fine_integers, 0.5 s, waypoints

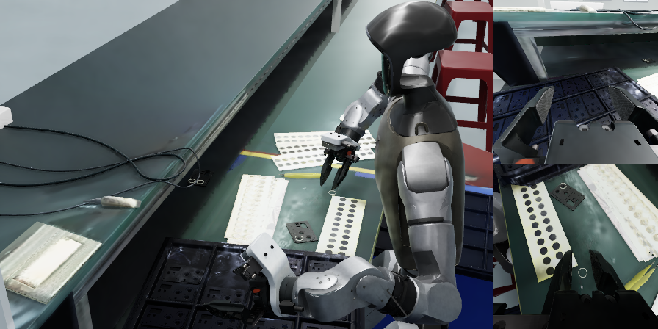R 132 -227 42, 36 58 -73, 85 -53 0, 25. L 295 280 152, 88 -36 -31, -37 -93 1, 82. Camera 176 995 764, 10 -87 -49, -99 -12 0
13186,-22732,4202,-23018,-12822,-8983,2473,29454,27972,15152,23251,-4388,16860,8220

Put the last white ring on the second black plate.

11995,-26038,2638,-23073,-12889,-8891,2498,29453,27954,15170,23237,-4389,16862,8220
